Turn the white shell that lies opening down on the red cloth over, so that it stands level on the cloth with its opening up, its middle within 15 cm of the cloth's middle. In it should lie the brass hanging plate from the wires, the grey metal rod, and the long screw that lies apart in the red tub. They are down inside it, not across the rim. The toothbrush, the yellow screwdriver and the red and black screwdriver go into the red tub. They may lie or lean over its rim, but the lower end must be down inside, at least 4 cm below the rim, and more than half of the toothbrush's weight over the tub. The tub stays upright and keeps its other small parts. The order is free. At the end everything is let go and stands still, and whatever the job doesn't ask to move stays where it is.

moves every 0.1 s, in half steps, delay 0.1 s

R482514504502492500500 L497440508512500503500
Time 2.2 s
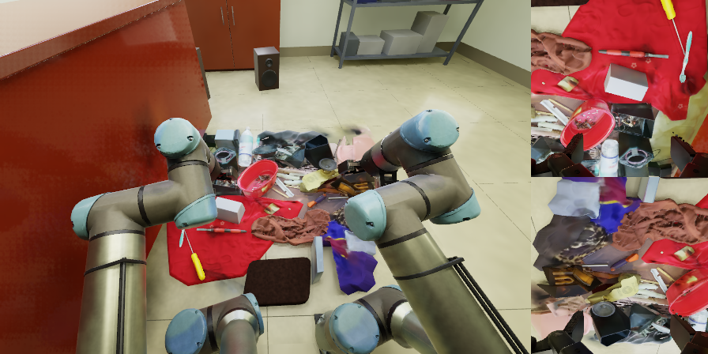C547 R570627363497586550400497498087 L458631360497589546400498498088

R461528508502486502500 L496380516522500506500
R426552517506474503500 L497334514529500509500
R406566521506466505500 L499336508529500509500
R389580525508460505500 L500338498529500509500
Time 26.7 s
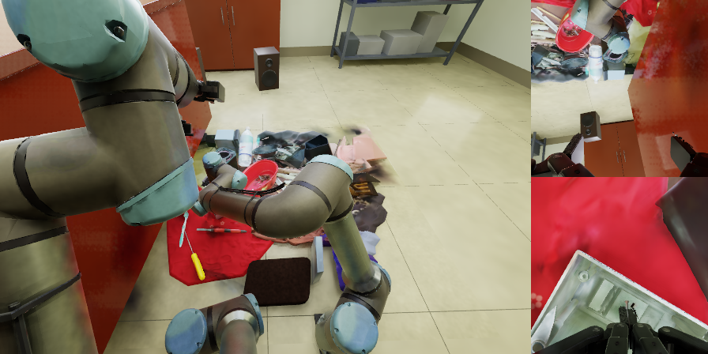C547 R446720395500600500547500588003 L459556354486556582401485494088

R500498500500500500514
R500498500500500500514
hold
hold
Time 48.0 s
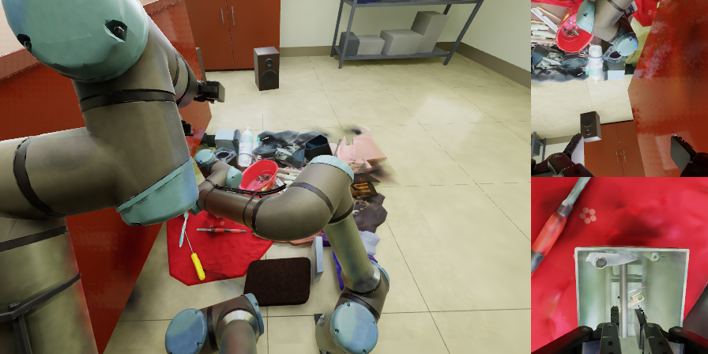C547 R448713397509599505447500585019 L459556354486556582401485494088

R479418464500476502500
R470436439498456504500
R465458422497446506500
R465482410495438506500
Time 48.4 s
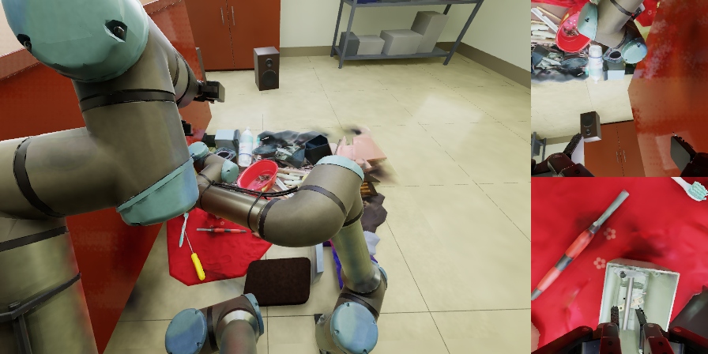C547 R444700390506600506433500574019 L459556354486556582401485494088

R465488408495436506500
R465500408495434506500
R465508406497434508500
R465518408497436508500
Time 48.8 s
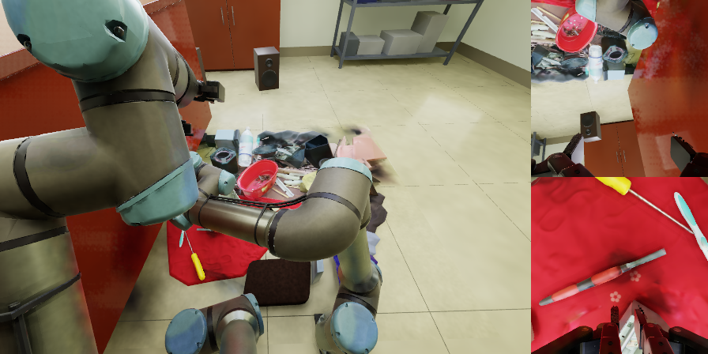C547 R438699373501600505408499540019 L459556354486556582401485494088

R465524408495436508500
R465530410495436506500
R465534408495436506500
R465540408497436506500
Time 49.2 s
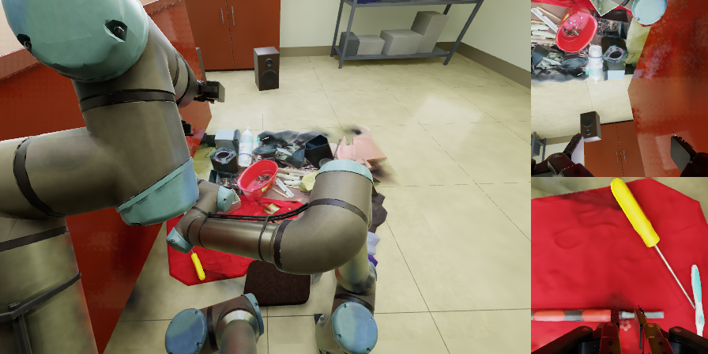C547 R431704356495600501400495500019 L459556354486556582401485494088

R467542408495436508500
R470542417497442506500
R471542425497448506500
R479534444498462504500
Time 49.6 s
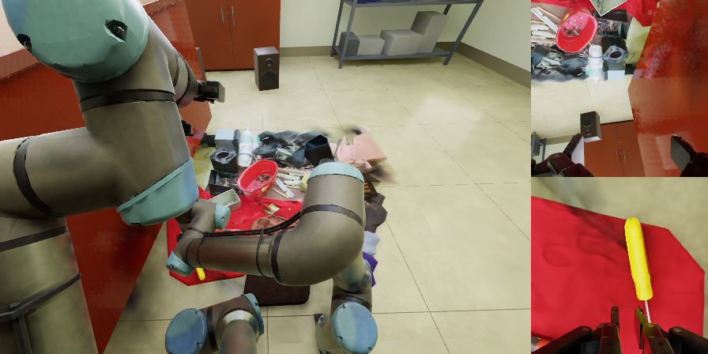C547 R425712340492600496408491462019 L459556354486556582401485494088

R486524460498472502500
R494512481498486500500
R497506492
hold
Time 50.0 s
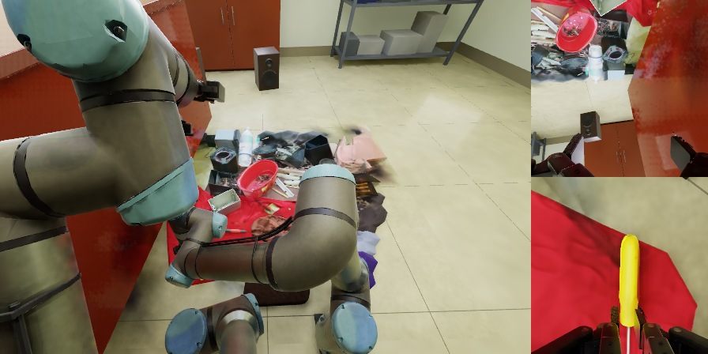C547 R423715334492599494416490447019 L459556354486556582401485494088

hold
hold
R497522492500502502527
R494544483500502502527
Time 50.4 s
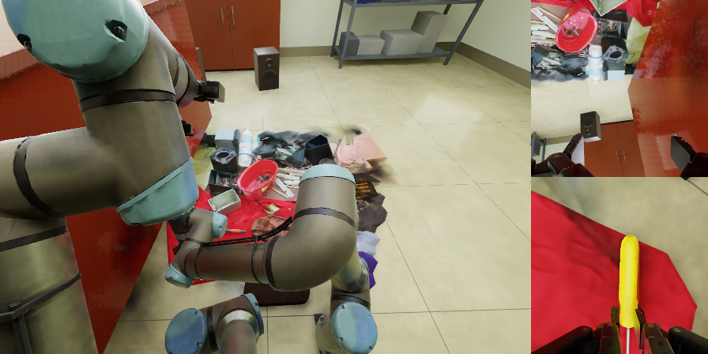C547 R423716333491599494416489447019 L459556354486556582401485494088

R494558483500502500526
R495552491500500498514
R498536498
R498524498
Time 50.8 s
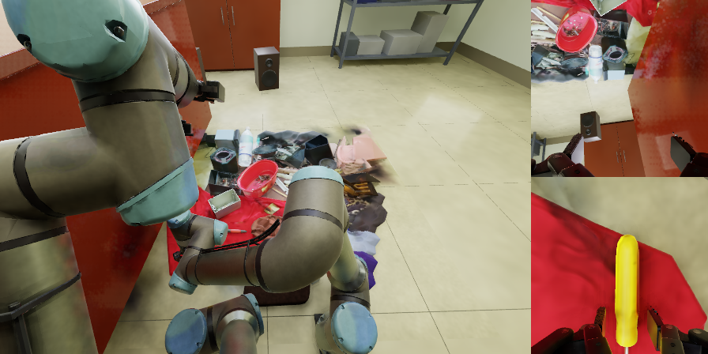C547 R422725331491599494415489448046 L459556354486556582401485494088

R500510498
R500506498
hold
hold
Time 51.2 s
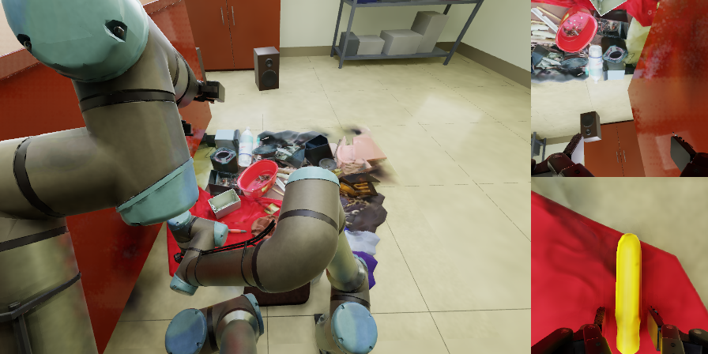C547 R422727331491599494415489448046 L459556354486556582401485494088

hold
R500498500500500500460
R500498500500500500460
R500498500500500500460
R500498500500500502471
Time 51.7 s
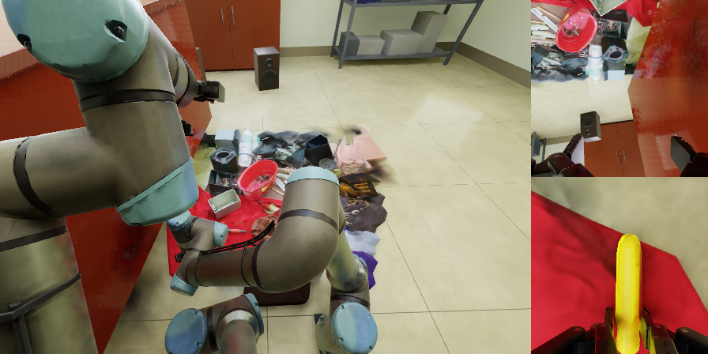C547 R422727331492599494415490448027 L459556354486556582401485494088

R500498500500500502475
R498498500500500500475
R500498500500500500475
hold
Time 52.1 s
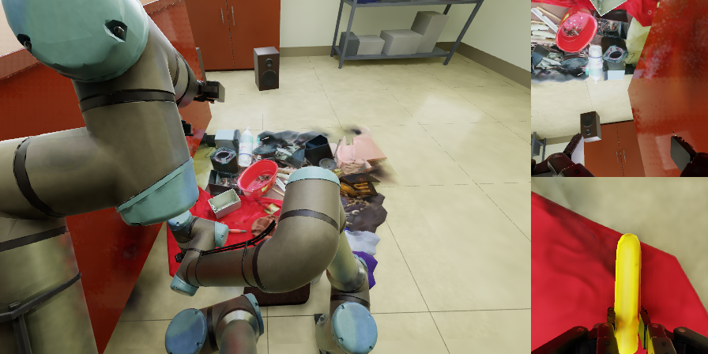C547 R421726331491599494415489448025 L459556354486556582401485494088

hold
hold
hold
R500472502
R501444506
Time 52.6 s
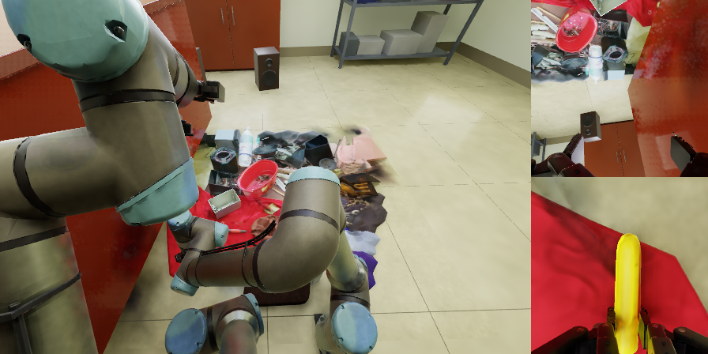C547 R422726331491599494415489448025 L459556354486556582401485494088

R515426532504498502490
R531430557508498505490
R549436593513496507490
R561440612515494508490
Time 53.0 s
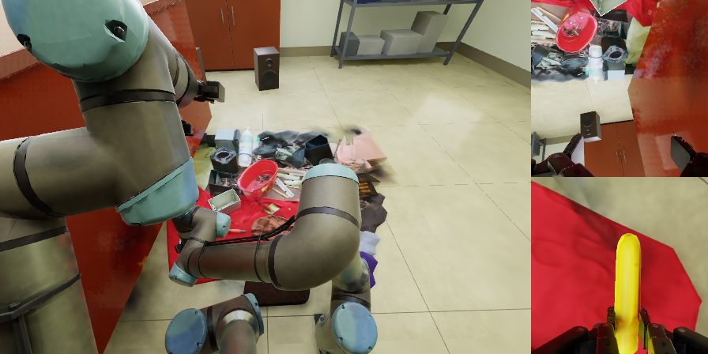C547 R425714338489599497416489447025 L459556354486556582401485494088

R568444627517492508490
R568444627517494510490
R570448629517494510490
R570448629517494510490
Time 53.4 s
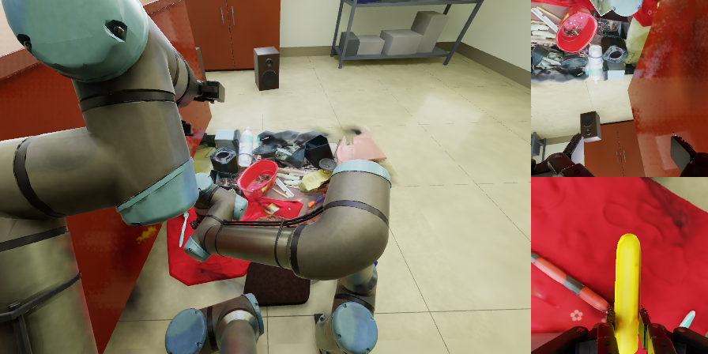C547 R437703361483598507419490442025 L459556354486556582401485494088

R570454631519494510490
R567456633519494512490
R569464633519494512490
R571466634517492510490
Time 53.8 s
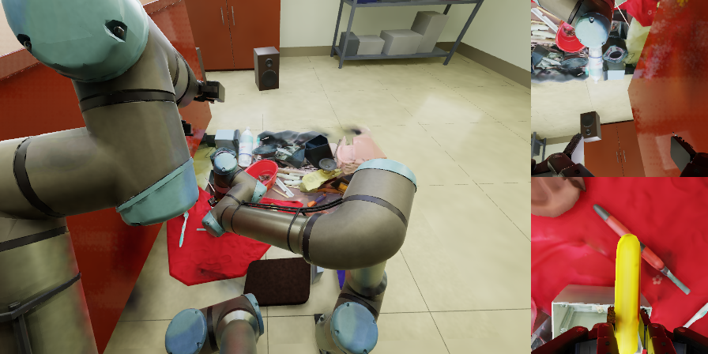C547 R450695385476596517422492438025 L459556354486556582401485494088

R571474634517492510490
R571476636517492510490
R571480636519494510490
R571482636519494510490
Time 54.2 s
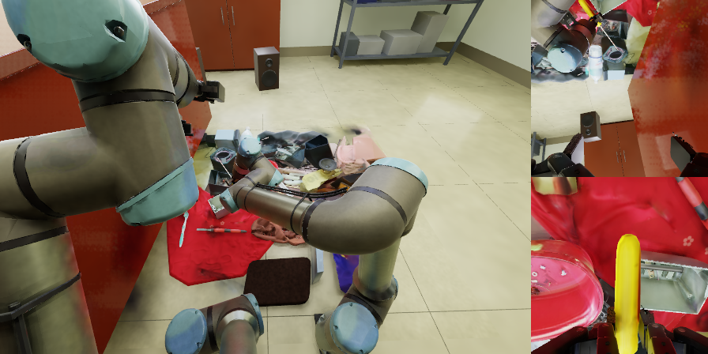C547 R463689410469591527426494433025 L459556354486556582401485494088

R571484636519494510490
R571486636517492512490
R566490627515494510490
R561494616515494510490
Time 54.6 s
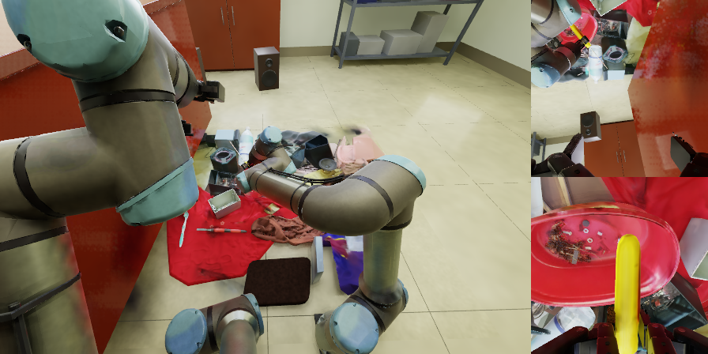C547 R476686434462585536429497430025 L459556354486556582401485494088

R544496585512496505490
R532498559508496505490
R513500527
R507502513
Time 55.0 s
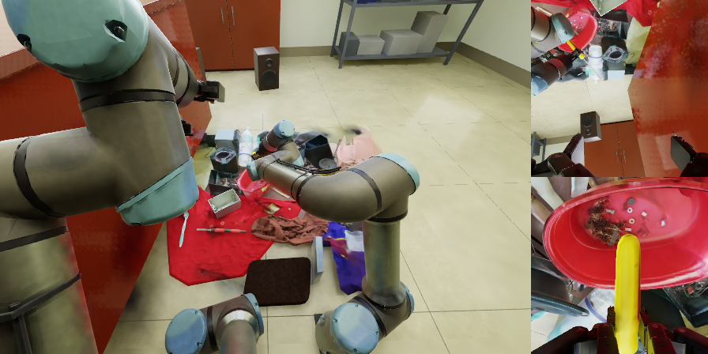C547 R484685449457581540431499428025 L459556354486556582401485494088

hold
hold
R500528500
R500556500
R500590498
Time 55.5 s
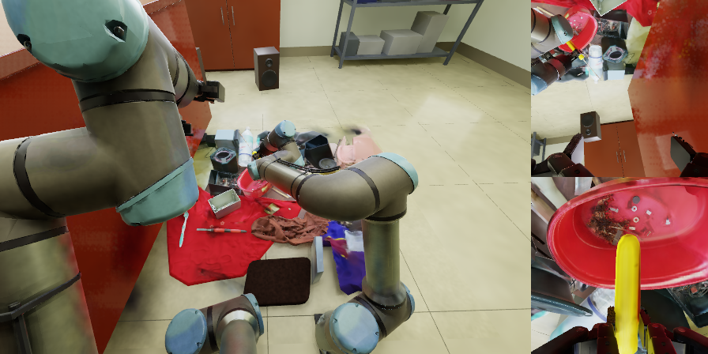C547 R484687450457581540431499428025 L459556354486556582401485494088

R500604498
R500596498
R500578500
R500550500
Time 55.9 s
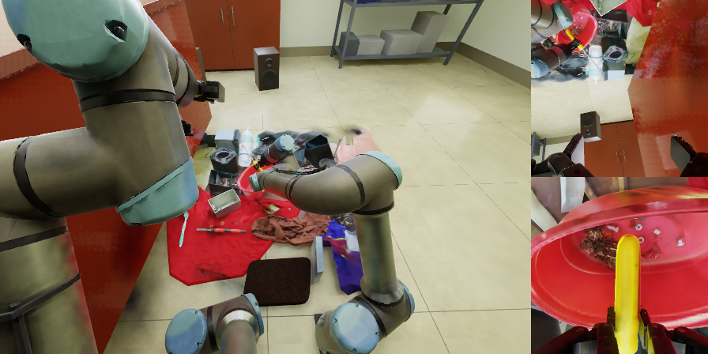C547 R484704450457581540431499428025 L459556354486556582401485494088

R500538498
R500518498
R500510498
hold
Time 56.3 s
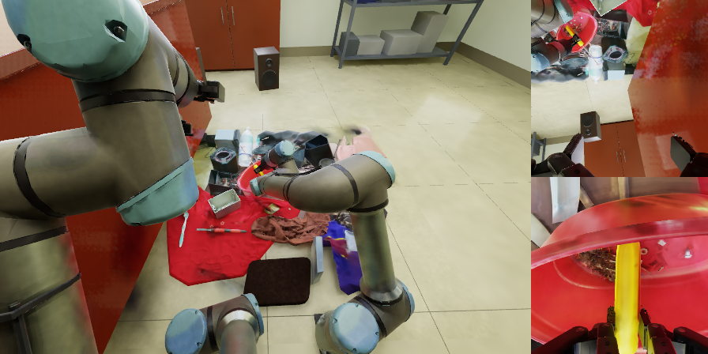C547 R484710450457581540431499428025 L459556354486556582401485494088

hold
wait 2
R500502500500500500517
R500500500500500500517
R500498500500500500517
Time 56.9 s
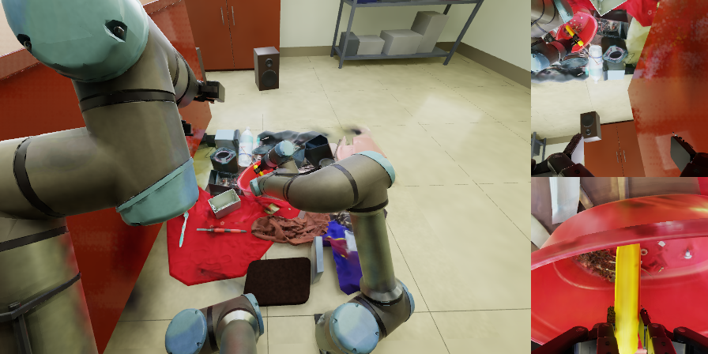C547 R484710450457581540431499428029 L459556354486556582401485494088

R500498500500500500510
hold
hold
R507480487500500498495
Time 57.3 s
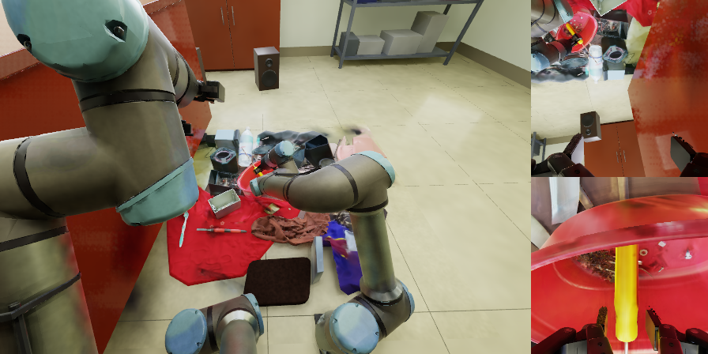C547 R484710450457581540431499428042 L459556354486556582401485494088

R515462473500498498495
R501456448497492492495
R483464432495486487500
R457466403492478481500
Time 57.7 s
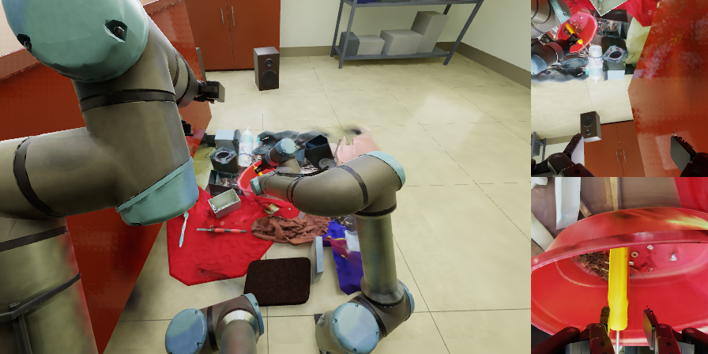C547 R485704444458583538433500426037 L459556354486556582401485494088

R449464388490474477500
R442466376488470475500
R442468374491470473500
R442478372490468475500
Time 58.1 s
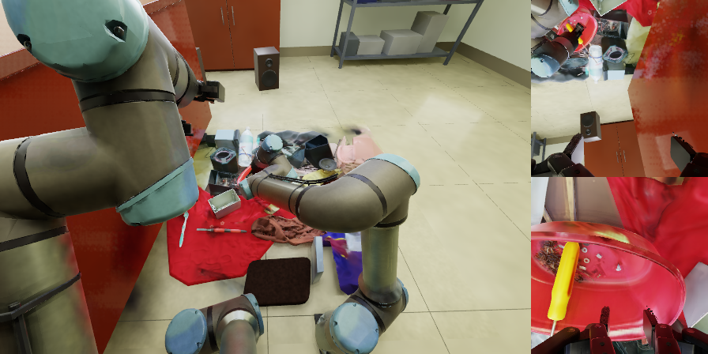C547 R475698423466590526447504415037 L459556354486556582401485494088

R440484372489468473500
R440498374489470473500
R440504374489470473500
R440516374490470475500
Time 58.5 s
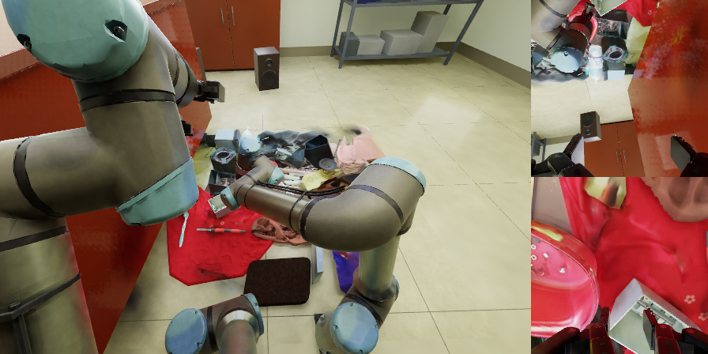C547 R464696399478597513466505406037 L459556354486556582401485494088

R442524374488468475500
R444532378490470475500
R447534384490472475500
R458554414492480481500
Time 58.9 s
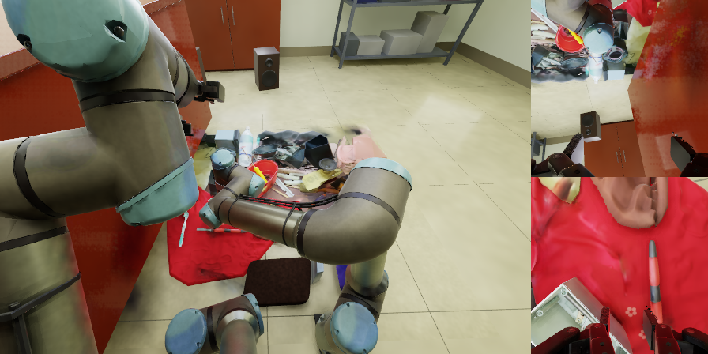C547 R453701376493600503485502401037 L459556354486556582401485494088

R470570439493486485500
R487574471497492494500
R493566485
R500538500
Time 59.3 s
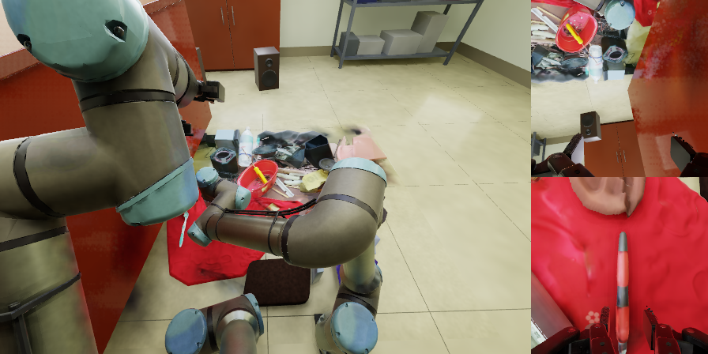C547 R448712365500600499494499400037 L459556354486556582401485494088

R500518500
hold
hold
R500522502
R500544504
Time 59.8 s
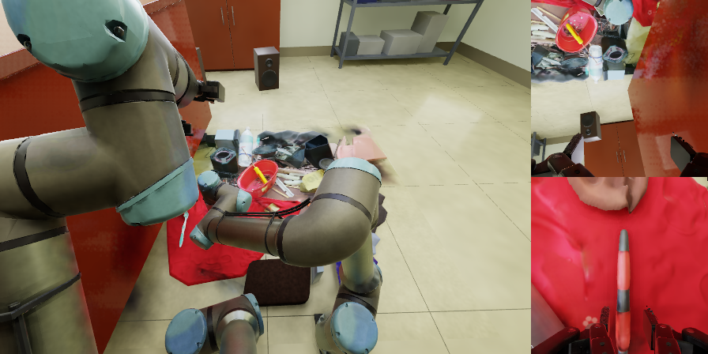C547 R448716365500600499494499400037 L459556354486556582401485494088

R502552504
R502546504
R502530502
R500522500
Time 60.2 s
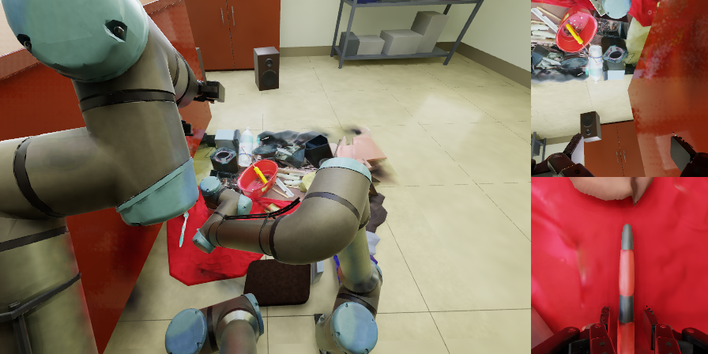C547 R448724366500600499494499400037 L459556354486556582401485494088

R502508500
R502504500
hold
hold
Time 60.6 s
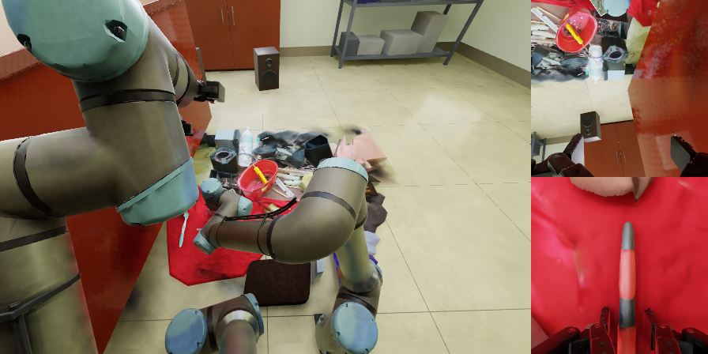C547 R448726365500600499494499400037 L459556354486556582401485494088

R500500500500500500463
R500498500500500500463
R500498500500500500464
R500498500500500500480
